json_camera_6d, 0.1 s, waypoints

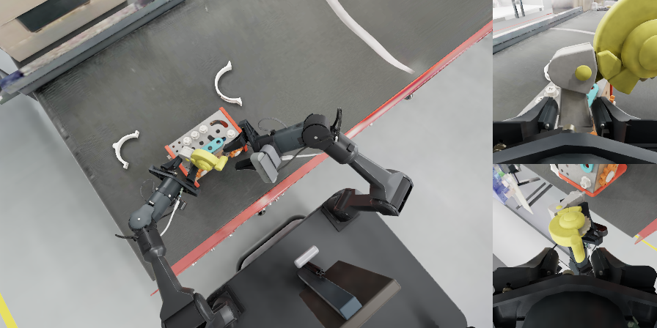R -31 -19 693, -85 25 47, 48 74 46, 39. L -180 -2 814, 42 -73 53, 89 45 -9, 37. Camera 1021, 1 -23 -97
{"right": {"position": [-0.031, -0.019, 0.693], "rotation": [0.233, -0.618, 0.751, 0.480, 0.745, 0.464], "gripper": 0.039}, "left": {"position": [-0.180, -0.002, 0.814], "rotation": [0.177, -0.512, -0.841, 0.890, 0.448, -0.086], "gripper": 0.037}}

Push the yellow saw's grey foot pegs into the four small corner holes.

{"right": {"position": [-0.034, -0.014, 0.679], "rotation": [0.112, -0.766, 0.633, 0.497, 0.595, 0.632], "gripper": 0.039}, "left": {"position": [-0.175, -0.007, 0.801], "rotation": [0.134, -0.483, -0.866, 0.887, 0.447, -0.112], "gripper": 0.000}}
